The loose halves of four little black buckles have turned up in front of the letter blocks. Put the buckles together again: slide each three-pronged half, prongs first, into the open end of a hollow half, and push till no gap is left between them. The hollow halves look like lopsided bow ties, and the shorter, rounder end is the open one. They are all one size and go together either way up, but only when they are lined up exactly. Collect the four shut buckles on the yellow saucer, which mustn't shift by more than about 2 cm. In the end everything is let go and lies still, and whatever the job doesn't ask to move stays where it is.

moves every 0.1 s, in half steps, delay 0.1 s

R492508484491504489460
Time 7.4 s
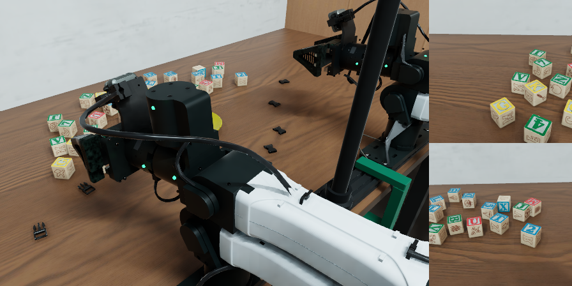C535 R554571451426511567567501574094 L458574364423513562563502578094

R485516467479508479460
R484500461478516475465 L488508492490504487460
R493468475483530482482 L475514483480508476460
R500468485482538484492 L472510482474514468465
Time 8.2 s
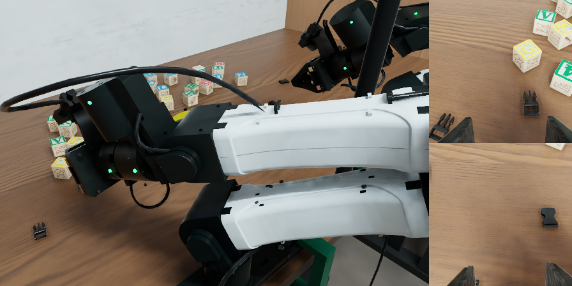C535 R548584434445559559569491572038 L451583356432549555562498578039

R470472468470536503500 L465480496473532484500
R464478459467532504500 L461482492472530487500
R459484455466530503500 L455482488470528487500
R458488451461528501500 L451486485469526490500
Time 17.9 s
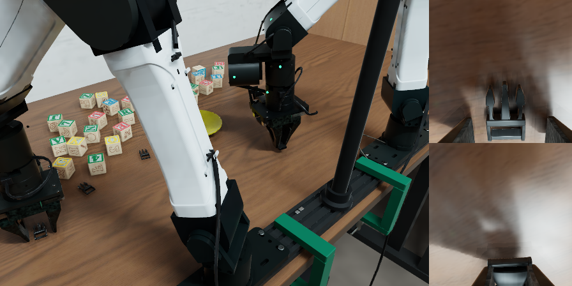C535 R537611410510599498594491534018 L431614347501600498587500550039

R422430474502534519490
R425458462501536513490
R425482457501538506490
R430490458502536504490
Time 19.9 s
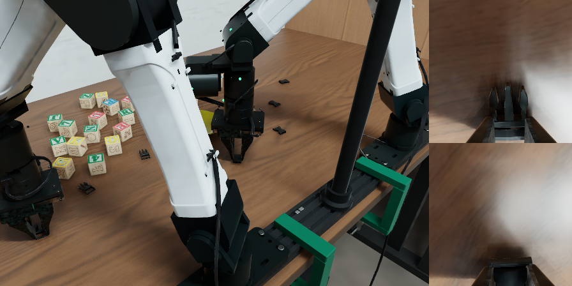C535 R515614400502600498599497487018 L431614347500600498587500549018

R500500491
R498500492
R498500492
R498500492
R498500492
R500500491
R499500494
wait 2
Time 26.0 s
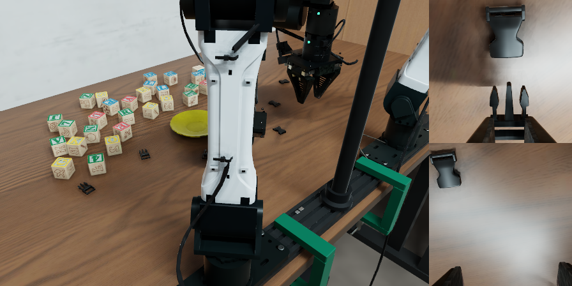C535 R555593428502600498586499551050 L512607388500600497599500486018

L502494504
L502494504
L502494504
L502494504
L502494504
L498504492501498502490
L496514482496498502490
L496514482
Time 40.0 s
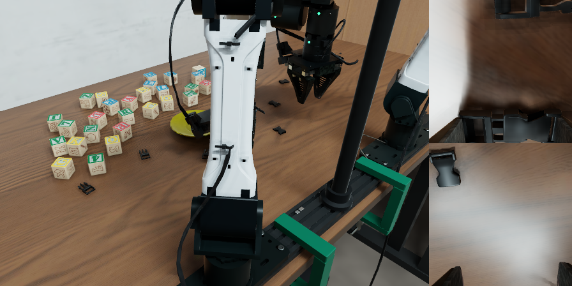C535 R555594428502600498586499551050 L513614399501600499513500599048

L498502496
L498502496
L498502496498500501495
L498502496498500501495
L498502496498500501490
L499502498498500501490
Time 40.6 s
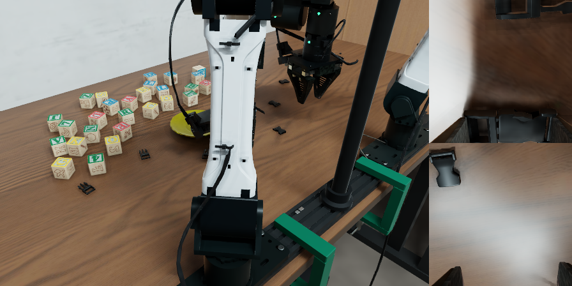C535 R555594428502600498586499551050 L513614399501600499513500599042

L499502498498500501490
L499502498498500501495
L499502498498500501495
L499502498498500501495
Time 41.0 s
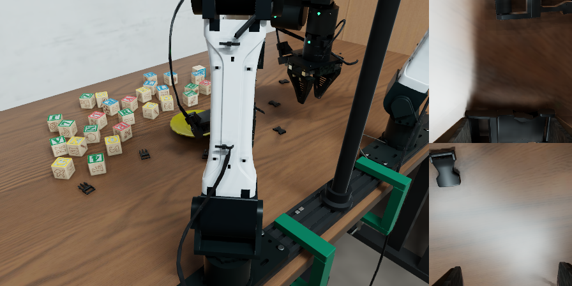C535 R555594428502600498586499551050 L513614399501600499513500599042

L499502498498500501505
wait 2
L496458502
L492412506
L478406548509498500500
L465408600526496499500
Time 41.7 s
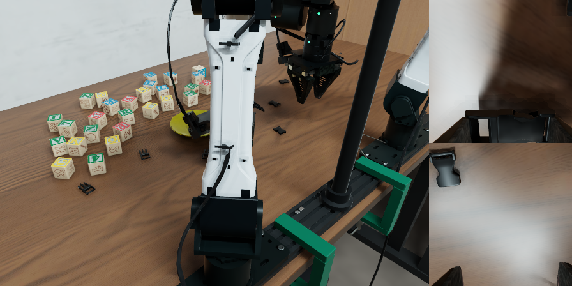C535 R555594428502600498586499551050 L512611393500599488513512598042

L454424605524496500500
L450450596516498501500
L450470591512500501500
L447476591512500501500
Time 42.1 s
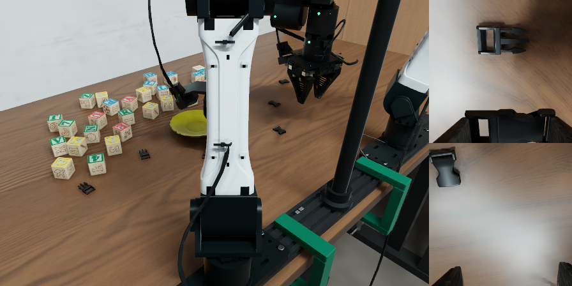C535 R555594428502600498586499551050 L504602406501600494508506599042

L462476570513500500500
L462476570514500502500
L458478577512500501500
L447480591512500503500
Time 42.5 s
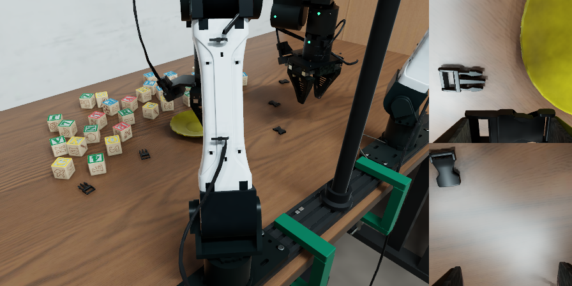C535 R555594428502600498586499551050 L497602415502600494507506600042

L459482569512500503500
L464490565512500503500
L465494562512500503500
L462500566512500503500
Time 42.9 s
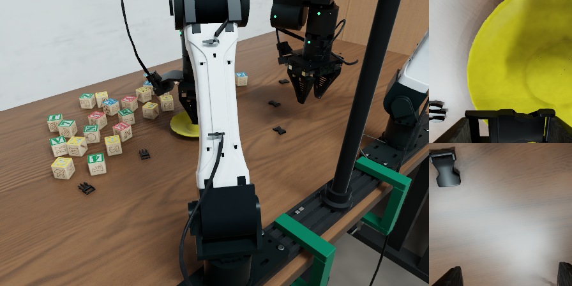C535 R555594428502600498586499551050 L490604425502600495505505600042

L465498558510500502500
L475490547510500502500
L485492540512500503500
L493494532512500503500
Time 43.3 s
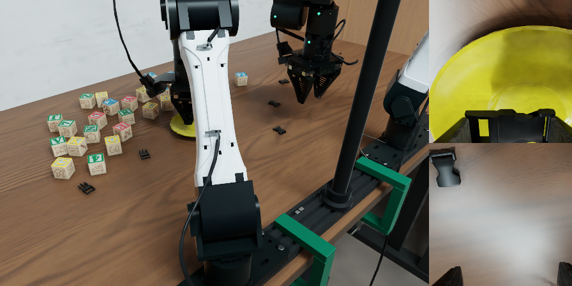C535 R555594428502600498586499551050 L486608428502600494504506600042

L494498529510500502500
L495500527510500502500
L494502525510500502500
L492500526511500504500
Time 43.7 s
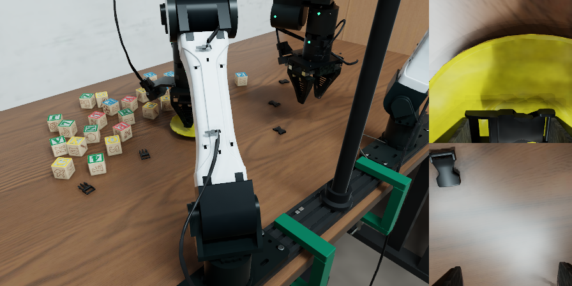C535 R555594428502600498586499551050 L486610429502600494504506600042

L494504520508500503500
L495504518507500501500
L496502515505500502500
L495496513505500502500
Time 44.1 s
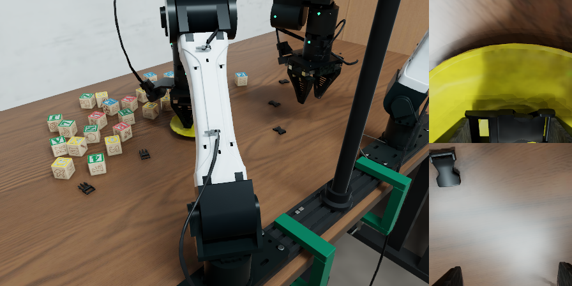C535 R555594428502600498586499551050 L485611431502600495504505600042

L496494515507500501500
L496492515508500503500
L496492515508500503500
L498492514507500501500
L498492514507500501500
L496492515507500501500
L496492515507500501500
L498492514507500501500
L496492515508500503500
L496492515507500501500
L498492514507500501500
L498492514507500501514
L496492515507500501514
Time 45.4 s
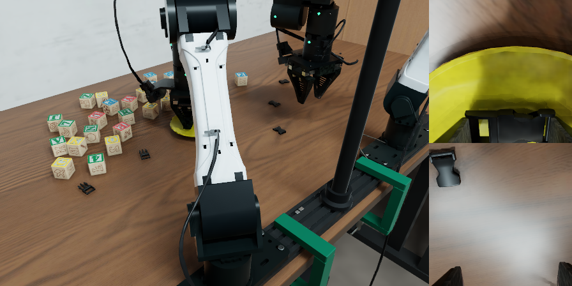C535 R555594428502600498586499551050 L485612431502600495504505600044

L497492512505500502509
L496494511505500502500
L494492511506500504500
L496494511506500504500
L496494511505500502500
L496494511505500502500
L496494511506500504500
L496494511506500504500
L490466502505504502500
L484438494505506502500
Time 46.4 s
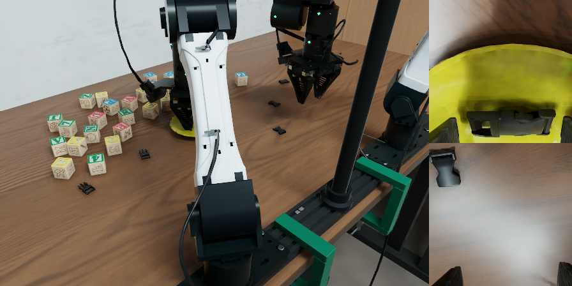C535 R555594428502600498586499551050 L485612431502600496504504600054

L479418492508508503500
L462416484513514505500
L449418480520518506500
L442428461518524505500
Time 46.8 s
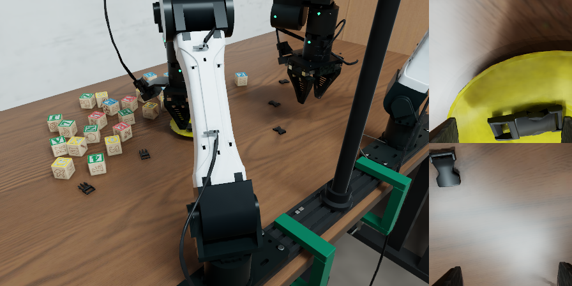C535 R555594428502600498586499551050 L482607425504600491508509599055

L442446452516526506482
L442458452516528506482
L443460449513530505491
L443460449514530507500
